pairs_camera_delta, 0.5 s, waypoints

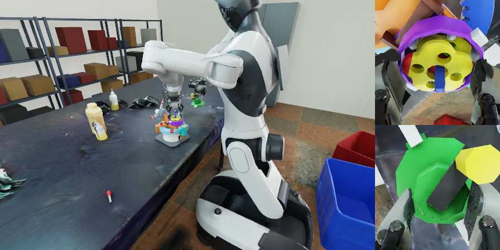R 81 -191 1427, -22 96 16, -70 -27 66, 53. L -78 -53 1193, -1 87 48, 99 -6 12, 68. Camera 684, 0 -88 -47

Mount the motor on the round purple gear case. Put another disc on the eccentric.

R: position x=+0 y=+0 z=+0 rotation rx=+0.0 ry=+0.1 rz=+0.0 grip=-41 | L: position x=-1 y=-1 z=-1 rotation rx=+0.0 ry=-0.4 rz=-0.2 grip=+15
